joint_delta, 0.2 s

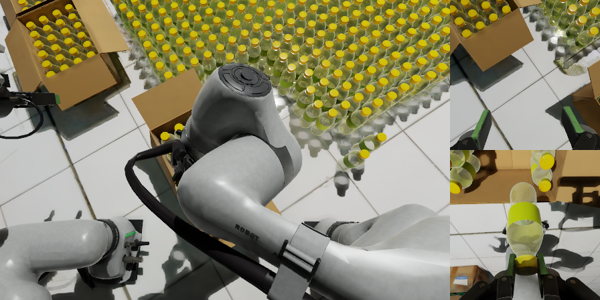R joints 36 -27 24 -137 41 119 101, 143 80 372, -24 41 -88, -86 -51 0, 30. L joints 5 -63 7 -161 2 127 10, 349 446 403, 48 1 -88, 1 -100 0, 91. Camera 59 -45 929, 28 4 -96, 1 -100 -4

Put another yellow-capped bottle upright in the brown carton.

R505515515464521553478470
